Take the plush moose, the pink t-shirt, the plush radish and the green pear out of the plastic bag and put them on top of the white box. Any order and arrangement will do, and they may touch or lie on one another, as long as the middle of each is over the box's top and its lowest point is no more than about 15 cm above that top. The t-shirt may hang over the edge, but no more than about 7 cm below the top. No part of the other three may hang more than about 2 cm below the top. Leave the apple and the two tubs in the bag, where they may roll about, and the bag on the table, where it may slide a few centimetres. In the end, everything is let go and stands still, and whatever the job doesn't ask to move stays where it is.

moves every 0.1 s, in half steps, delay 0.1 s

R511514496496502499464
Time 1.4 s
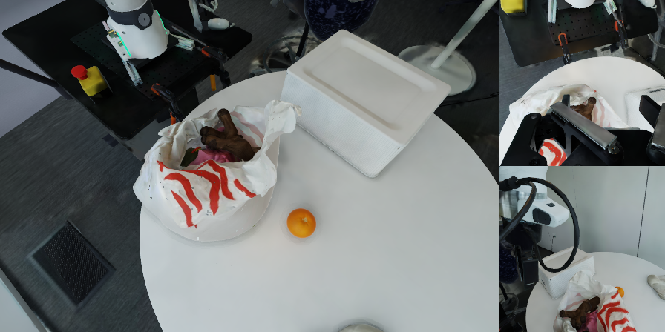C562 R457550363503596529581480556088e396467446

R522530491494504501464
R539552484488510500466
R554568480486512502477
R555570482486514502486
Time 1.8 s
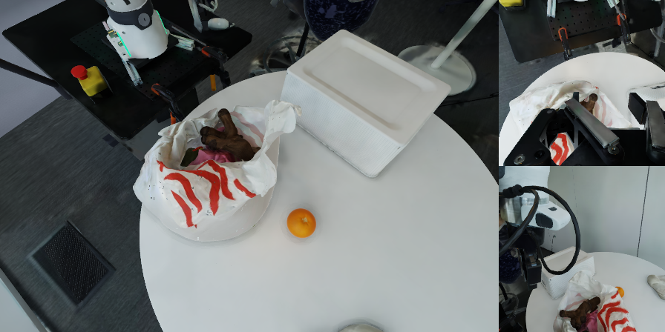C562 R460554361504597526582482555062e397466446

R559572483484514502500
R562574481484516502500
R562574481482518499500
R562578481482518499500
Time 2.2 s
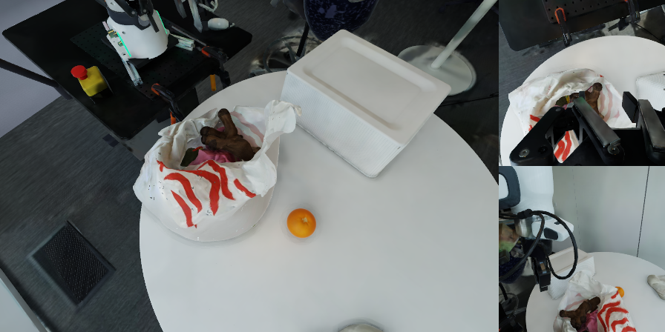C562 R467565357504598517585488552052e401465443

R562580481482520499500
R559580483482520499500
R557582482486516500500
R555586484488512498500
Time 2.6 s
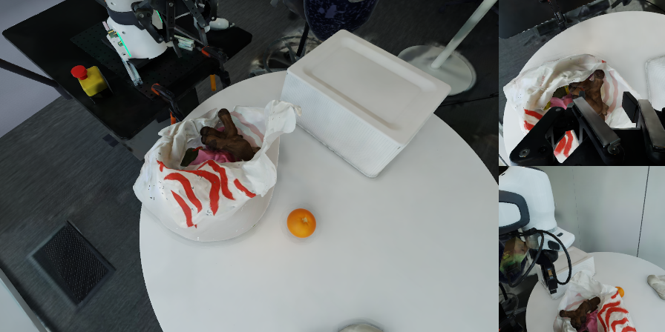C562 R475576354505600507589493546052e407463438

R553586484492510499500
R547582485496508499500
R542572488498506498500
R536562489
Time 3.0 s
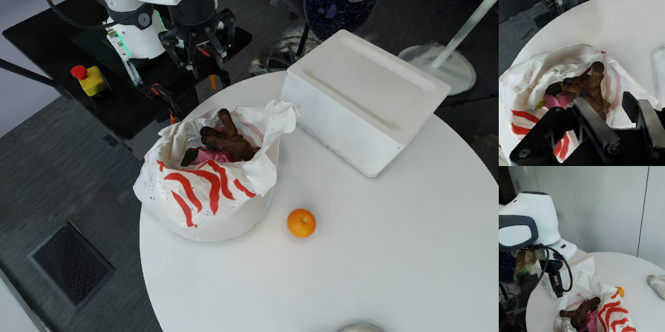C562 R482588352505600503590495543052e414462431

R532550491
R528538492
R525524494
R523518493
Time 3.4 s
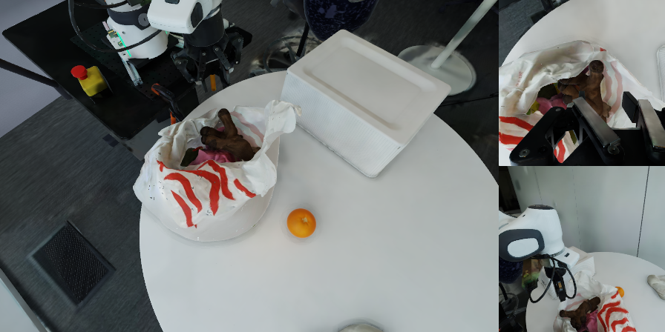C562 R484596351505600503590495543052e420462424

R523514493
R521516493
R521516493
R521518495
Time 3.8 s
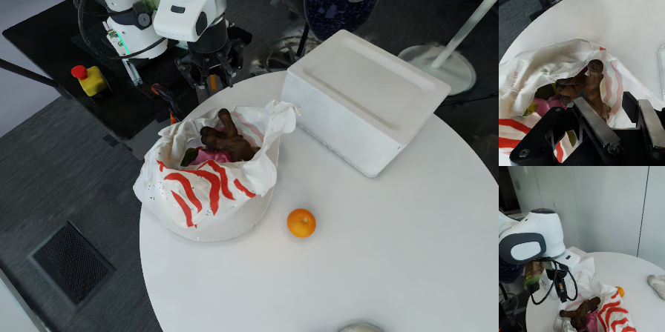C562 R485599351505600502590495543052e423462422

R521516495
R519510495
R519504495
R517500494
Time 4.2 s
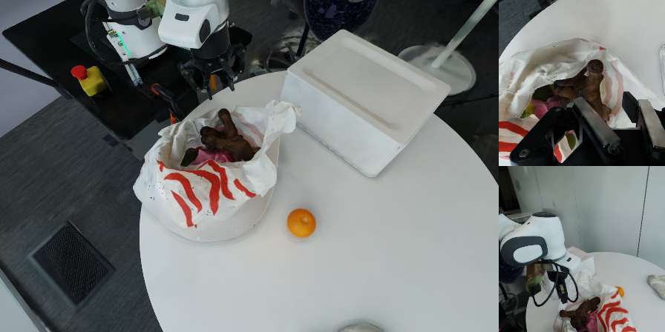C562 R486601351505600503590495543052e425462420

R517498496
R515498496
R514498498
R512500498
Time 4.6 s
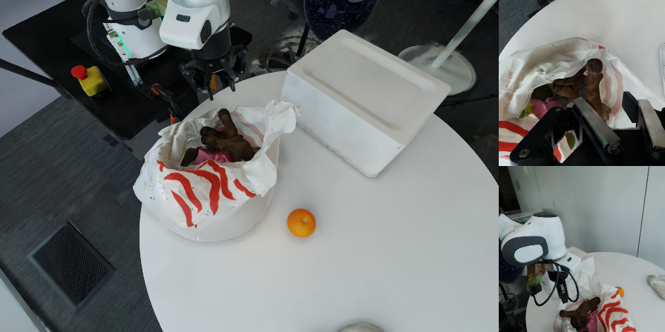C562 R487601351505600502590494542052e425462420

R509500497
R504502499
hold
hold
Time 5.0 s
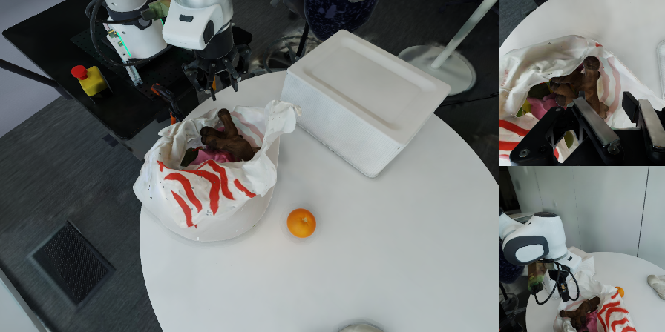C562 R488601350506600502591494542052e426462419

hold
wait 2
R498516502
R495534503
R495562505
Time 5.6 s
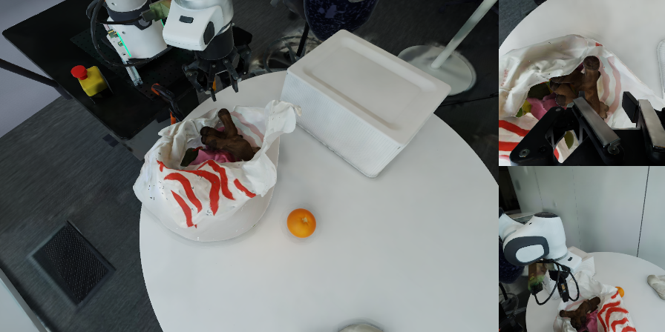C562 R488602350506600502591494541052e427463419

R491588509
R488582510
R488582510
R489578506
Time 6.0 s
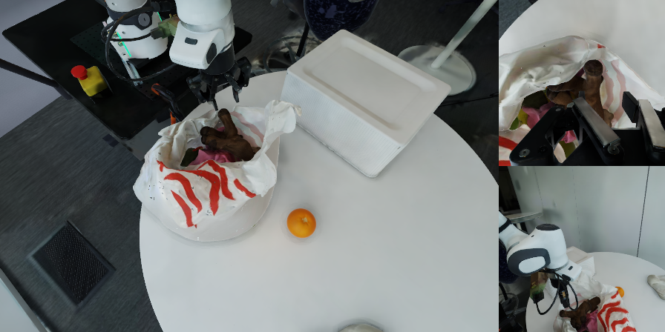C562 R488612351506600502592494539052e433464413

R491574507
R491572507502494498500
R493552505502494500500
R493544503500494500500
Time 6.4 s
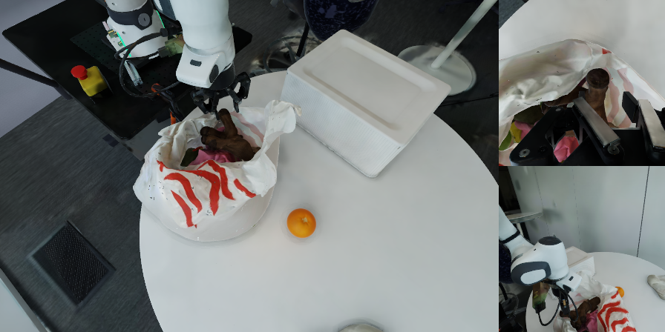C562 R488623352506600503592493539052e440468407

R494536497500494500500
R496534497500494498500
R497530495500494498500
R495526493500494500500
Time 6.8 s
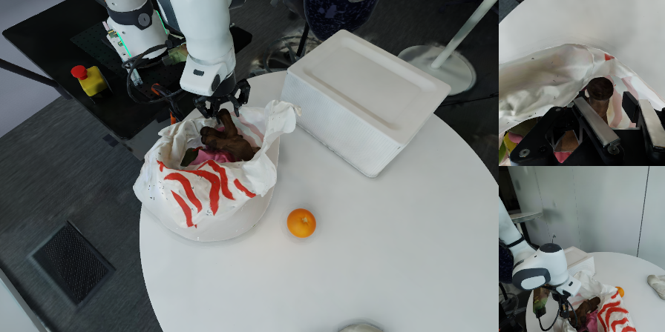C562 R488628353506600503592493539052e444470403

R493524493500494500500
R493522493500494500500
R493520493500494498500
R493520493500494498500
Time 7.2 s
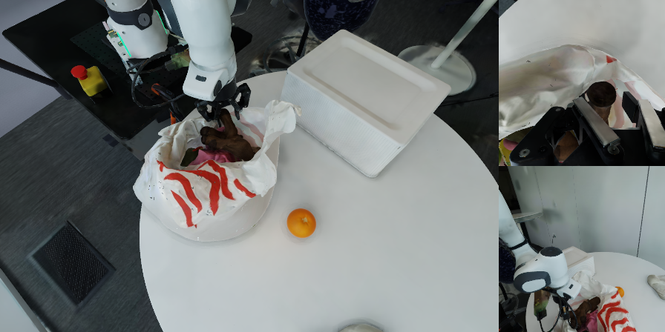C562 R488632353506600503592493539052e447472401

R493514493500494498460
R493510491500494500460
R493504491498494500460
R493502493498494500461
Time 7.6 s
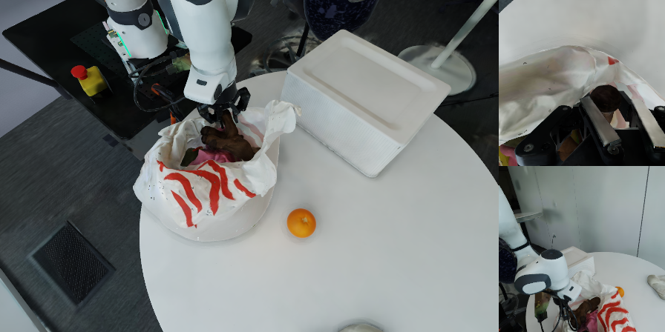C562 R488634353506600503592493539035e448473399

R493500493498494500470
R493500495500494500475
R493500495500494500475
R493500495500496500475
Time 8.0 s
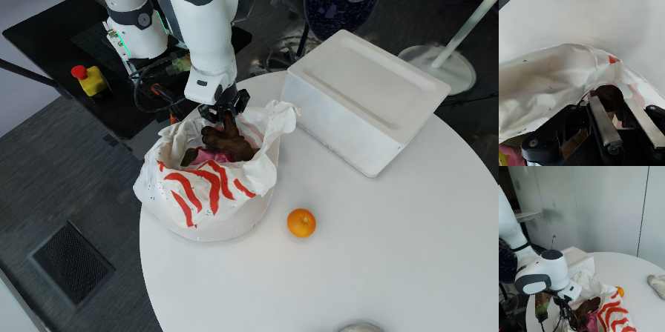C562 R488634353506600503592493540025e448473399

R494500497
R496500497
hold
hold
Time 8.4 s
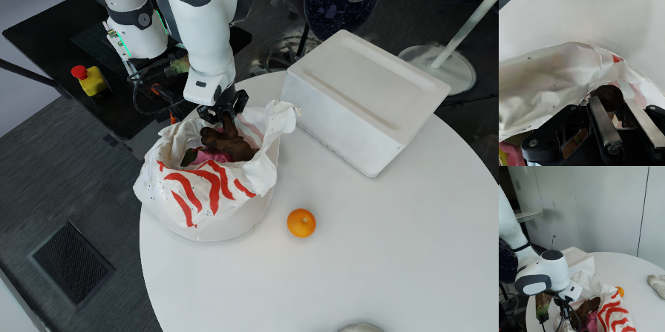C562 R487634352506600503591493541025e448473399

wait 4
R497482504
R493466505
R489440508
R484416512
R483398522
R483388530
